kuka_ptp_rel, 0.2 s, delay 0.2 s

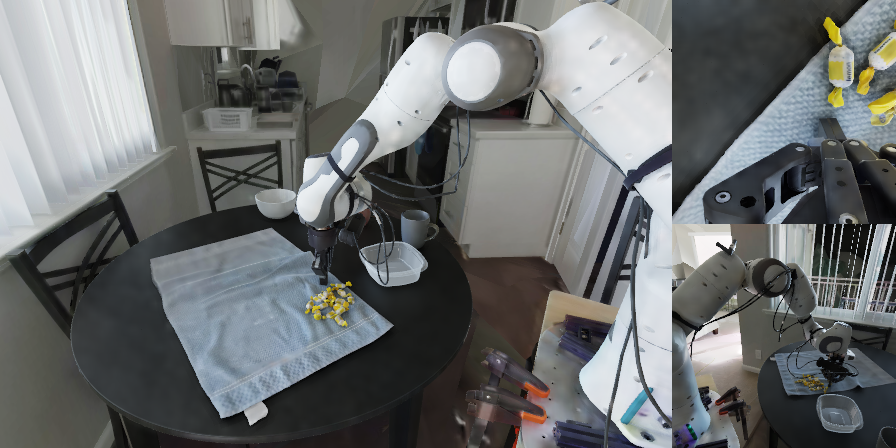R joints -1 48 -5 -98 9 145 -30, 650 -70 15, -2 1 -100, -32 95 2, 0. Camera 170 598 567, 50 -76 -42, -83 -55 0

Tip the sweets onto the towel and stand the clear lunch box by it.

PTP_REL {A1 -0.06, A2 -0.03, A3 0.06, A4 0.02, A5 -0.11, A6 -0.02, A7 0.14}
